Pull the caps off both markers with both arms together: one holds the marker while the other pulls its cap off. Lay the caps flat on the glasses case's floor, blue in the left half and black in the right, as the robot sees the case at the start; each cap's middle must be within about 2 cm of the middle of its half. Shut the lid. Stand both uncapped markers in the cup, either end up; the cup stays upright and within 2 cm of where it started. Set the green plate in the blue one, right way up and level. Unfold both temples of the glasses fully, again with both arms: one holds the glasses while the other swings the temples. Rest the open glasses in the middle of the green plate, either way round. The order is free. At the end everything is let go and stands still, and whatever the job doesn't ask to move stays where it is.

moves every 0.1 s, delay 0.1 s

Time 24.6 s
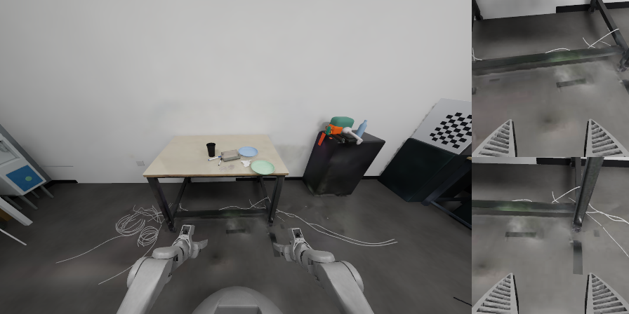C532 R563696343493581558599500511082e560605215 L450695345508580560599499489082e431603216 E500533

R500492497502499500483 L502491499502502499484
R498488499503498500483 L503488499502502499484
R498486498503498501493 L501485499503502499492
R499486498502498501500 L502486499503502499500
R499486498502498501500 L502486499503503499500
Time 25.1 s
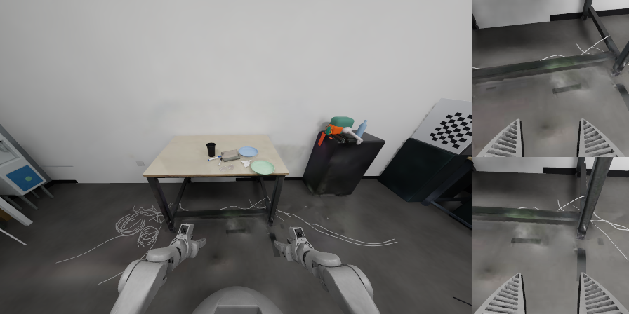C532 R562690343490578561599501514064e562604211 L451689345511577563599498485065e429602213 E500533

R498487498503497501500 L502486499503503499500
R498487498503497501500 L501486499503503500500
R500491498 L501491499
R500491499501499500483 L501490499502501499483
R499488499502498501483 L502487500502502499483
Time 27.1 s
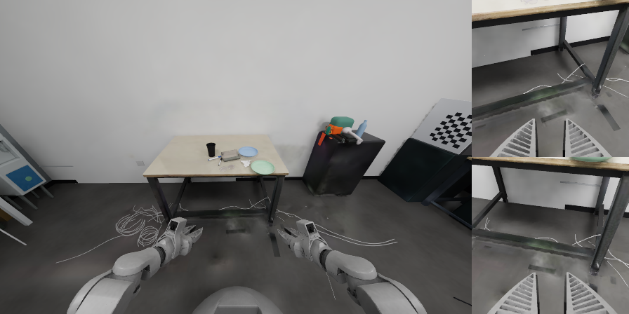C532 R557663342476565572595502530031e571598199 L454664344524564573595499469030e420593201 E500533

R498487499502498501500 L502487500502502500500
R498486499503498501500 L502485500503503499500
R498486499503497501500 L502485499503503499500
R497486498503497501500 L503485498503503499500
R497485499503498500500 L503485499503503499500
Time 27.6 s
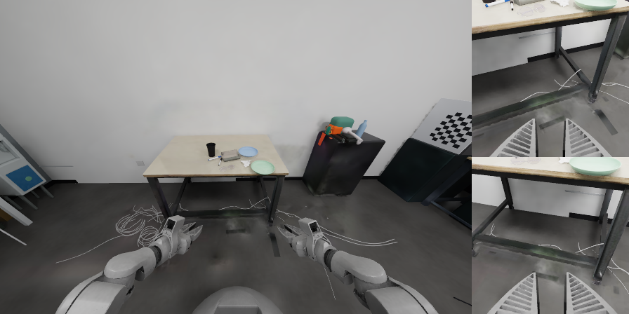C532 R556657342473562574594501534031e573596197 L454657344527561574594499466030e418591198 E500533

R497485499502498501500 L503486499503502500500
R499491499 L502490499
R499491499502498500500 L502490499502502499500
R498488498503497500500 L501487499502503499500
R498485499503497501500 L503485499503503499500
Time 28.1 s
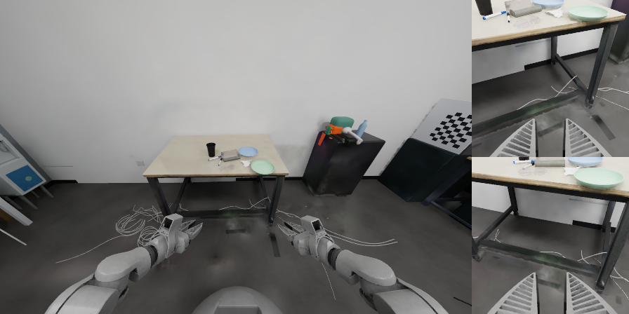C532 R555651342469558575593501537031e574595195 L455651343530558576593500463030e417588196 E500533

R498486499502498501500 L503485499503503500500
R498486499503498501500 L503486499503503500500
R497485499503497501500 L503485499503503499500
R497486498503497501500 L503485499503502499500
R498490499 L502490499
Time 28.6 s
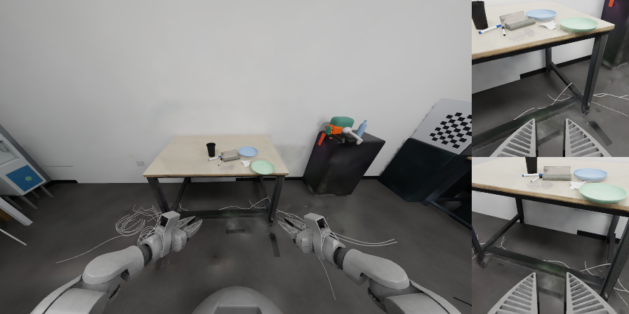C532 R553643342465554577591500541031e575593193 L456644343534554577591501459030e415586194 E500533

R500497499 L502496499
L501498500
L501498500
hold
B505500500
B510500500
B515501500
B519501500
B521501500
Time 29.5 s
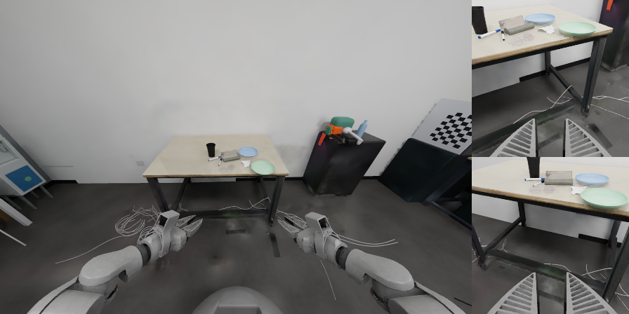C532 R553642342464553577591500542031e576593193 L457642343535553577591501458030e415585194 E500533

B522501500
B522502500
B522502500
B522502500
B522502500
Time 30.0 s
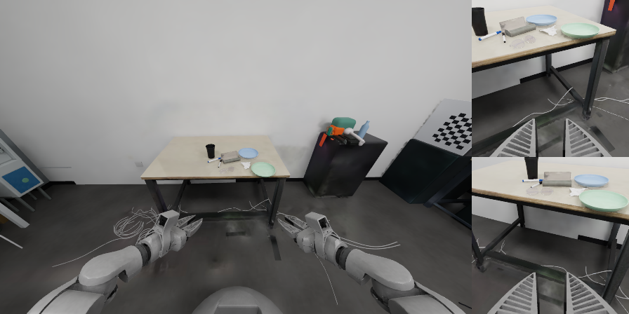C532 R553644338466553578591500541031e573595188 L457644341536553577590501456030e412587192 E500533

B522503500
B522503500
B522503500
B522503500
B522503500
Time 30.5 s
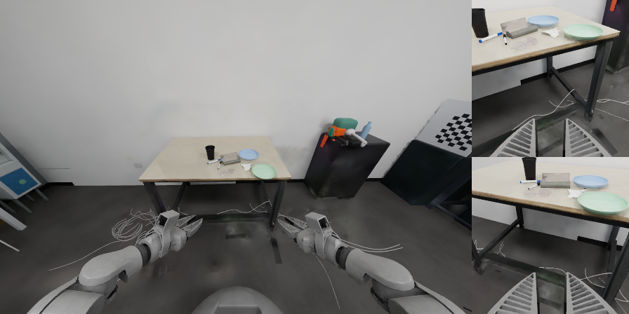C532 R555638341465553577591500541031e576589192 L459638344536553577590501457030e415582195 E500533

B522503500
B522503500
B522503500
B522503500
B522503500
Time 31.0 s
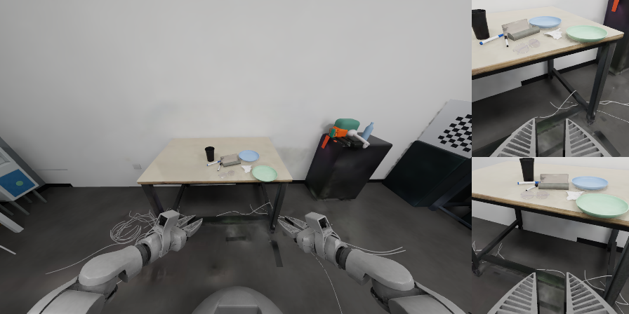C532 R555644343465553577591500541031e576595194 L458644346536553577590501457030e415587197 E500533

B522503500
B522503500
B522503500
B522503500
B522503500
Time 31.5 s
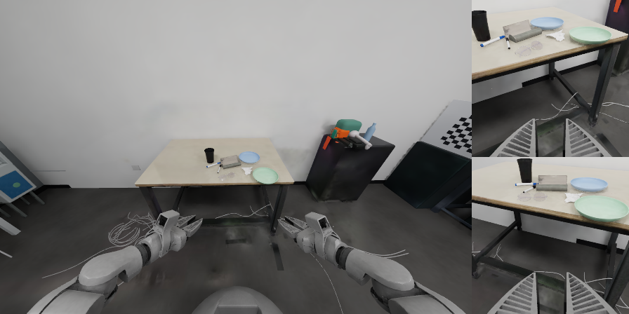C532 R555642344463553577590500543031e579593195 L458642345534553578591501459030e418586195 E500533

B522503500
B522503500
B522503500
B522503500
B522503500
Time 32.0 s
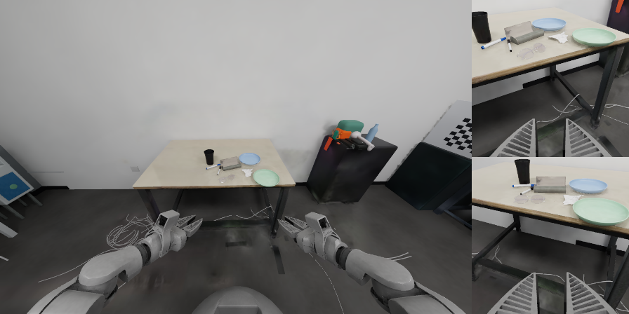C532 R555642343465553577591500542031e577594194 L459643345535553577591501458030e417586196 E500533

B522503500
B522503500
B522503500
B522503500
B522503500
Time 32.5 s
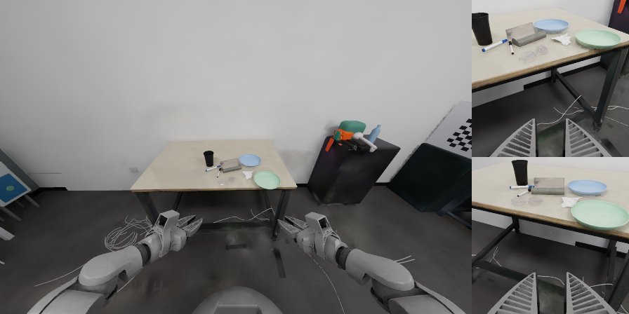C532 R555644343465553577591500542031e577595194 L459644345535553577591501458030e416587196 E500533

B522503500
B522503500
B522503500
B522503500
B523503500
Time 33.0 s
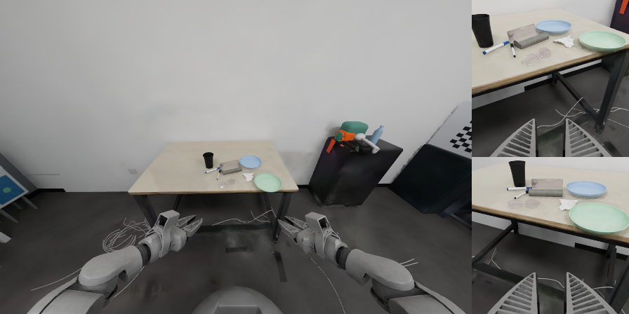C533 R558646344464553577590500543031e582597195 L461647344534553578591501459030e421590195 E500533

B523503500
B523503500
B522503500
B522503500
B522502500
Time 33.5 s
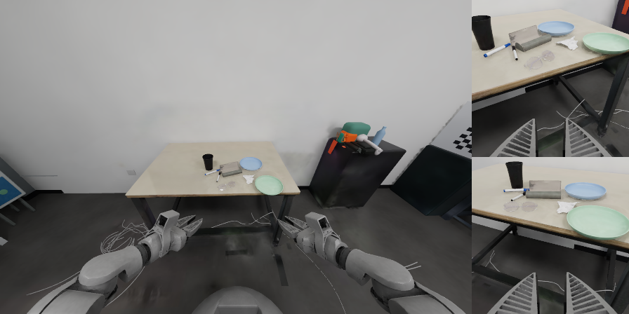C532 R557645347464553577591500542031e580597198 L461646348535553577591501458031e419589199 E500533

B522502500
B522503500
B522503500
B522503500
B522503500
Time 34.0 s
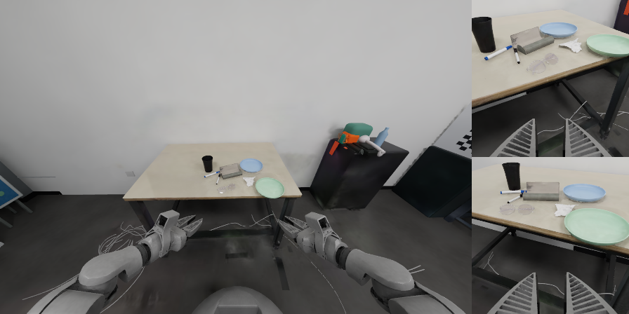C533 R557644342464553577590500543031e581595193 L461645343534553578591501459031e420588193 E500533

B522503500
B522503500
B522503500
B522503500
B522503500
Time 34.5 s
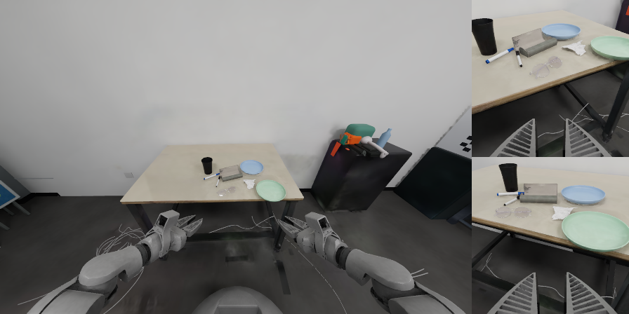C532 R553645345464553577591500543031e577596195 L457646345535553577591501458031e416589196 E500533

B522503500
B522503500
B522503500
B522503500
B522503500
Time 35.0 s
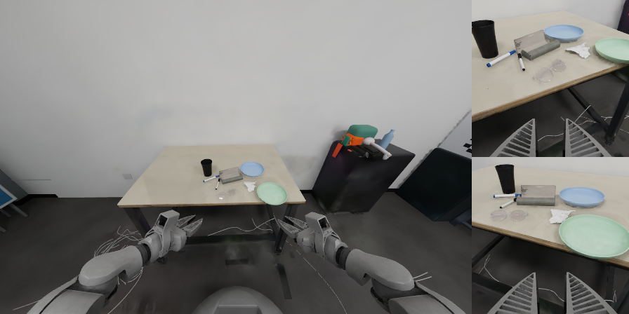C532 R554641346465553577591500541031e575593197 L457642348536553577590501457031e414585200 E500533

B522503500
B522503500
B522503500
B522503500
B522503500
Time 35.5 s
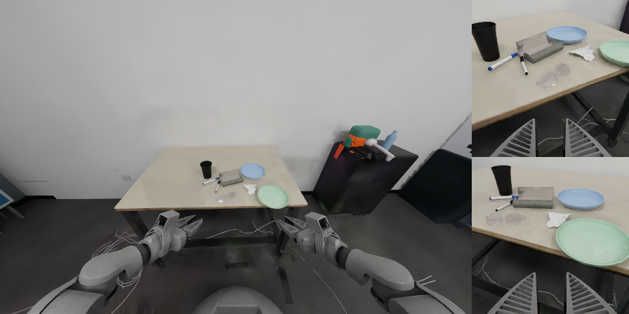C533 R551641342464553577591500542031e573592193 L454642343535553577591501458031e412585194 E500533

B522503500
B522503500
B522503500
B522503500
B522503500
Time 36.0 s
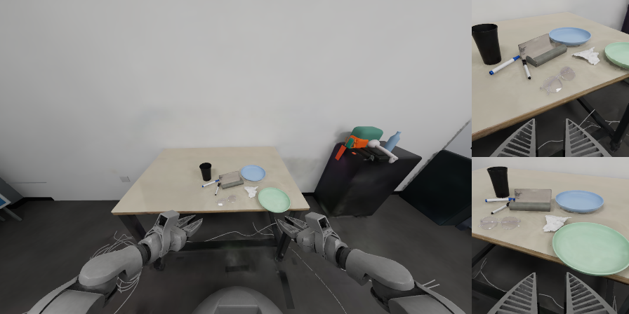C532 R552639345465553577591500542031e575590195 L456640346535553577591501458031e414583197 E500533

B522503500
B522503500
B522503500
B522502500
B522502500
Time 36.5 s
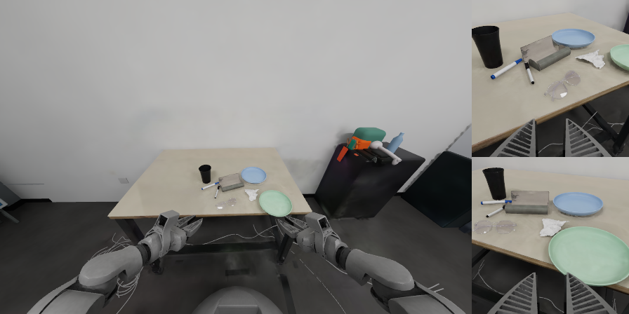C532 R555640348464553577591500542031e577591199 L458640349535553577591501458031e416583200 E500533

B522503500
B522503500
B522503500
B522503500
B522503500
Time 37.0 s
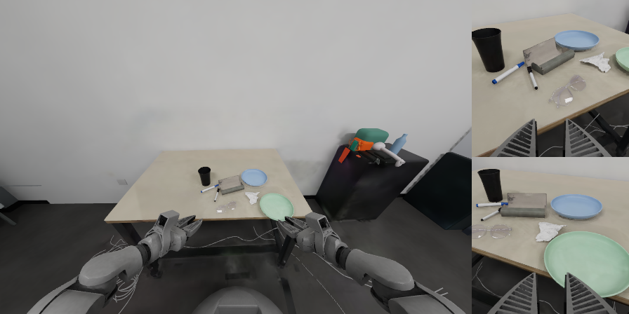C532 R553641345464553577590500543031e577592196 L457641345534553578591501459031e416584196 E500533

B522503500
B522503500
B522503500
B522503500
B522503500
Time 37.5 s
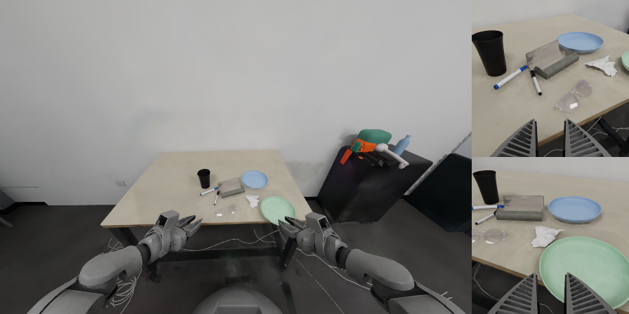C532 R554641342465553577591500541031e574592193 L457642344536553577590501457031e414585195 E500533

B522503500
B522503500
B522503500
B522503500
B522503500
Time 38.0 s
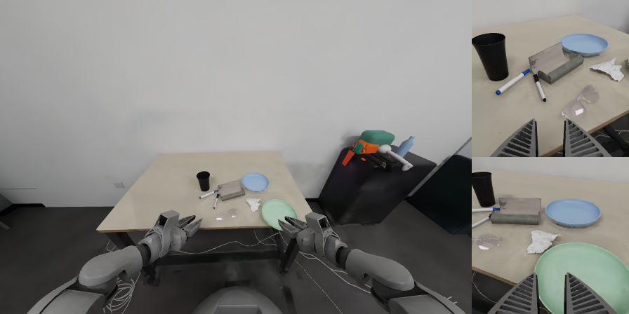C532 R552642343465553577591500542031e574593194 L456643345535553577591501458031e413586196 E500533

B522503500
B522503500
B522503500
B522503500
B522503500
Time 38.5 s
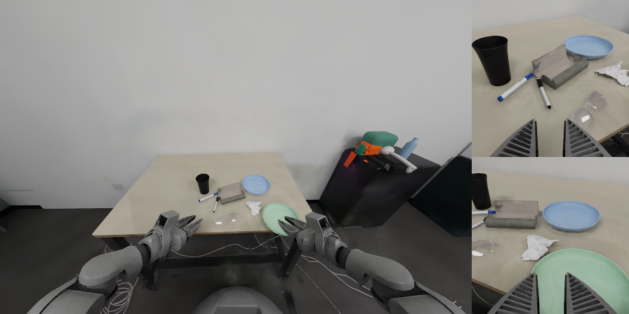C532 R554641347465553577591500541031e575592197 L457642349535553577590501457031e414585200 E500533

B522503500
B522503500
B522503500
B522503500
B522503500
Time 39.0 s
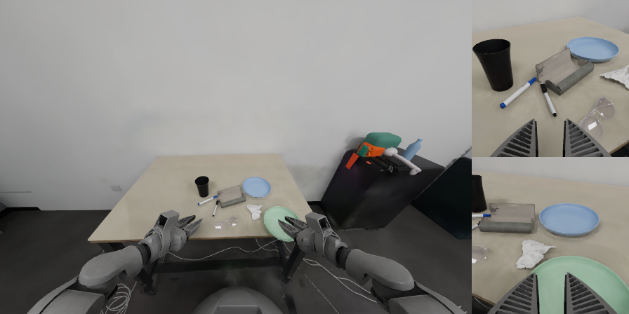C532 R553644344465553577591500541031e574595195 L457645347536553577590501457031e413588198 E500533

B523503500
B523503500
B523503500
B522503500
B522502500
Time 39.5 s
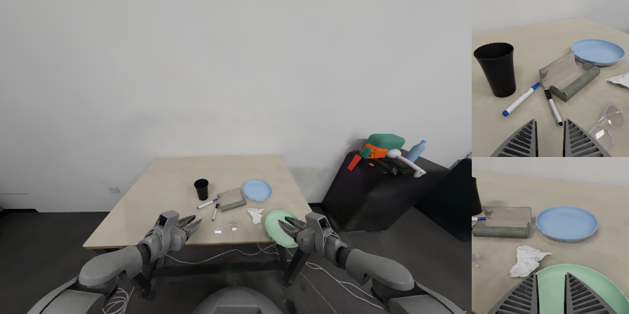C532 R557645343464553577591500542031e580597194 L460646345535553577591501458031e419589195 E500533

B522502500
B522503500
B522503500
B522503500
B522503500
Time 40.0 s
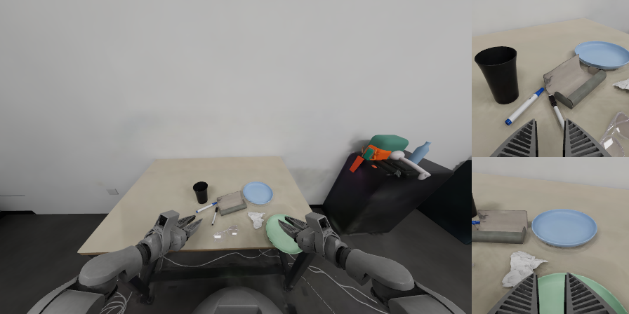C532 R554637340465553577591500541031e575589190 L458638342536553577590501457031e414581193 E500533

B522503500
B522503500
B522503500
B522503500
B522503500
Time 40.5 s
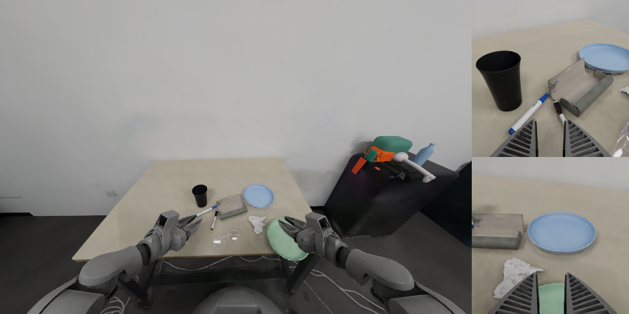C532 R557642343464553577591500543031e580593194 L461643344535553577591501458031e420586195 E500533

B522503500
B517502500
B512502500
B508502500
hold
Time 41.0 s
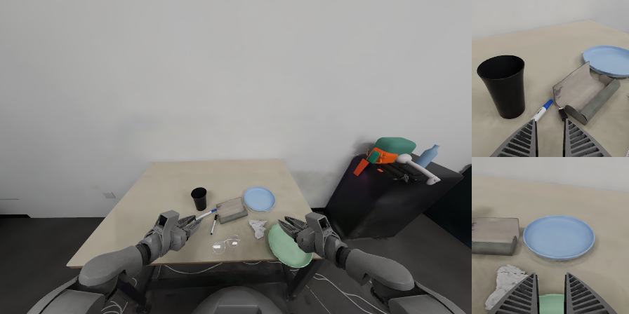C532 R554644342465553577591500542031e576595193 L458645343535553577591501458031e415588194 E500533

hold
hold
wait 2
R502499500500499498500e503499500
R509498499503496493500e511496498
R519496497506491485500e522490496
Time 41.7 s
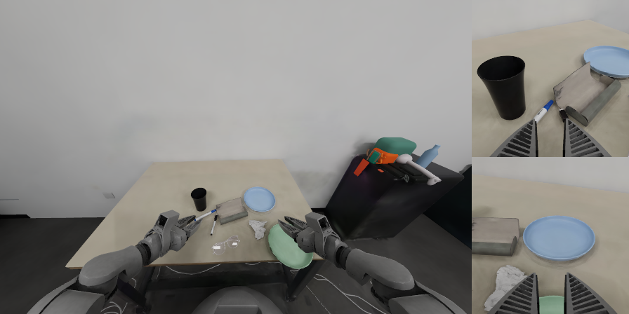C532 R555644342465553577590498543031e578594192 L458645343535553577591501458031e415588194 E500533

R522496493507484479500e532485495
R519497489507478474500e540480497
R514500483507472470500e545475499
R507505474506466468500e548470502
R504513466503462466500e548467506
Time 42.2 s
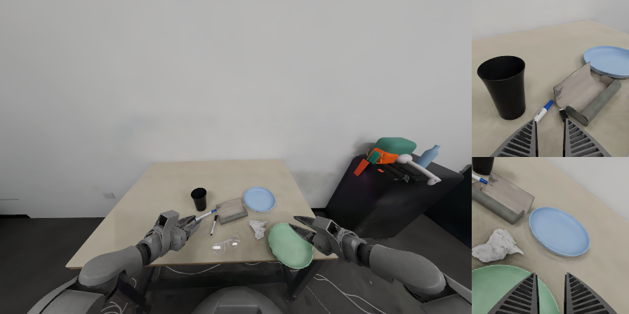C532 R565642337462559571559456568031e595586191 L458645343535553577591501458031e415588194 E500533

R505521458500460465500e546466511
R509526453497459466500e542467515
R516529452495461468500e537469519
R524527457495465471500e531472520
R527522464495471475500e524477518
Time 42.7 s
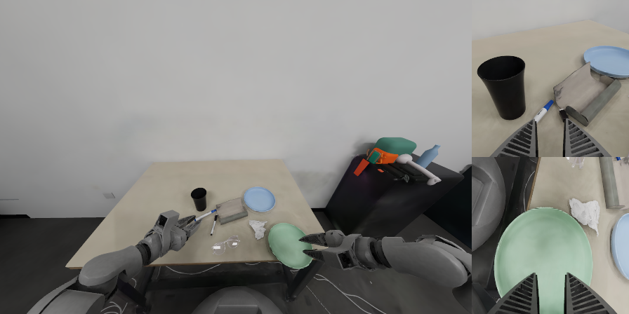C532 R572652316465584542472448581031e616571197 L458645343535553577591501458031e416588194 E500533

R524516473495478481500e517483516
R515509484497486489500e510490511
R507504494499494495500e504496505
R503502498
hold
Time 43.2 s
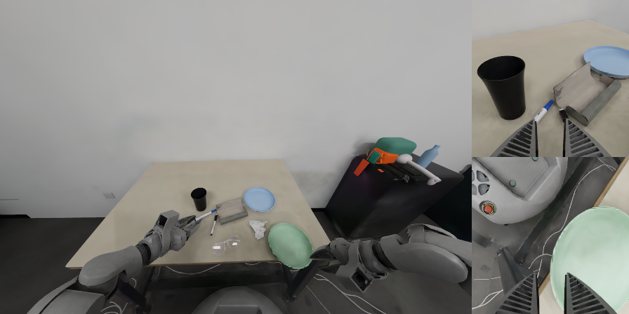C532 R580658307476593529441462571031e622564203 L458645343535553577591501458031e416588194 E500533

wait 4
R498505502
R496509504
R494511506
R495511508
R496510507
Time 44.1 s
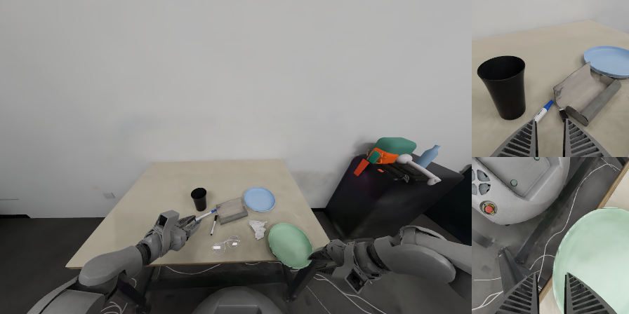C532 R578662307476593528440463571031e623564205 L458645343535553577591501458031e416588194 E500533

R498508507
R499505506
R499503505
R499502503500500500469
R499501503500500500469
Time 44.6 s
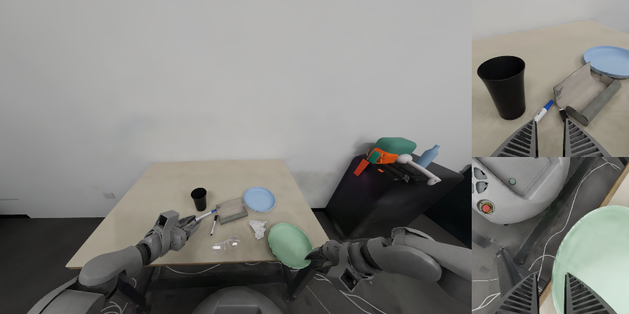C532 R578665309477593529440463571021e624565207 L458645343535553577591501458031e416588194 E500533

R499500502500501501488
hold
hold
hold
R499494501
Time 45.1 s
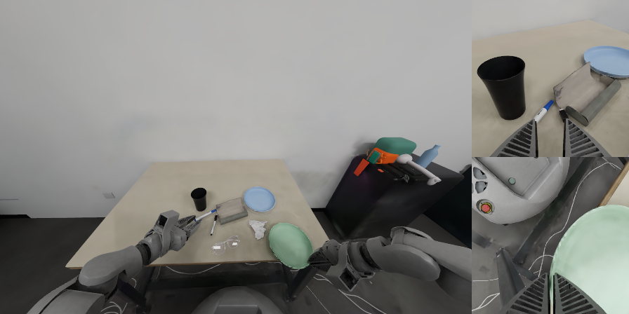C532 R577665309476593529440463571004e624565208 L458645343535553577591501458031e416588194 E500533

R499488501
R500484502
R498485499
R498491498
R498491498
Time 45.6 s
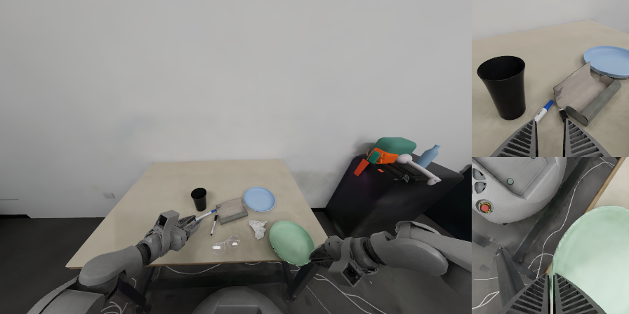C532 R578660310477593529441463572004e624565207 L458645343535553577591501458031e416588194 E500533

R499487499
R499485499
R498485498
R498485498
R498485499
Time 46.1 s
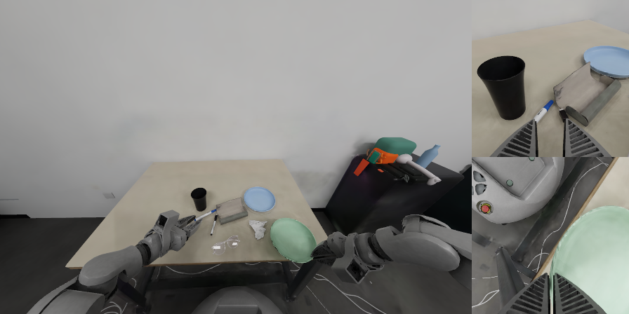C532 R578653310477593529441463572004e624564206 L458645343535553577591501458031e416588194 E500533

R499485499
R499484499e505489500
R499491498e505487500
R498499496
R498500498
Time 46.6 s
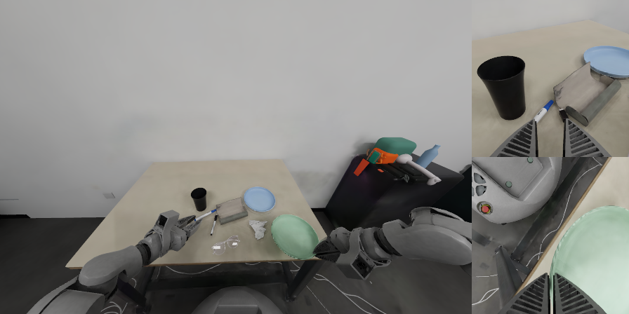C532 R578647310476593529441463572004e625562206 L458645343535553577591501458031e416588194 E500533

R499498501
R499499501
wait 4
R499500501e500501500
R497501504e499504502
R493502508501501502496e498509505
R490503513501501503496e497514507
R489504519502502504496e496518511
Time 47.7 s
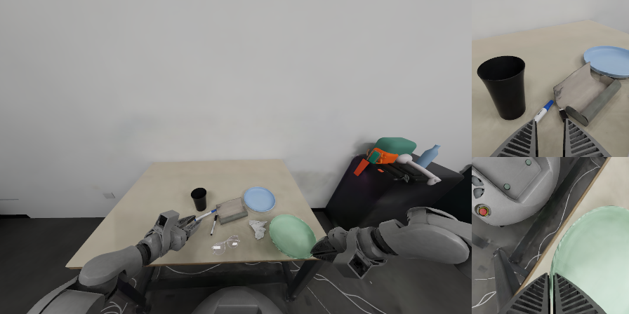C532 R575648311475592529442462572004e624563207 L458645343535553577591501458031e416588194 E500533

R486503524502502505496e496520515
R483503528502502505496e496522520
R481502532502502505496e496523525
R479500535502501505496e495524528
R478499538503500504496e495523532
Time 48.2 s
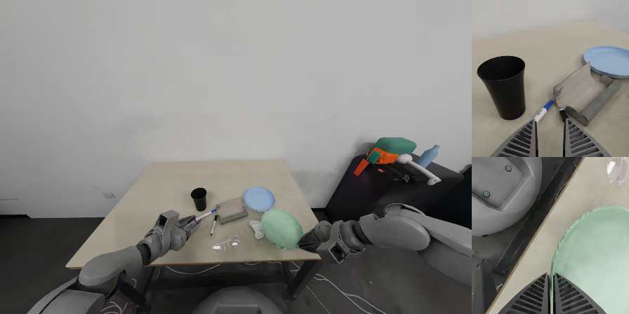C532 R566652320467590530448456573004e622573216 L458645343535553577591501458031e416588194 E500533

R478497541503500504496e495521535
R478497541502500503496e495518539
R478495543502500502496e495515542
R480493544503499501496e495512543
R483491544503498500496e496508544
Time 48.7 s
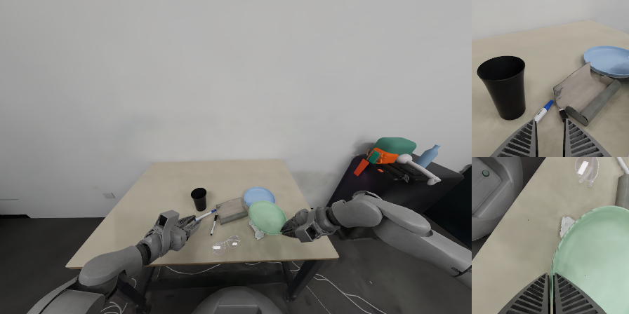C532 R554654336461587530450453573004e620582233 L458645343535553577591501458031e416588194 E500533

R485491542e496504545
R489489543502499498496e497499545
R493489541502499497496e497496544
R498487542503499496496e498492542
R501487538502499495496e498490539
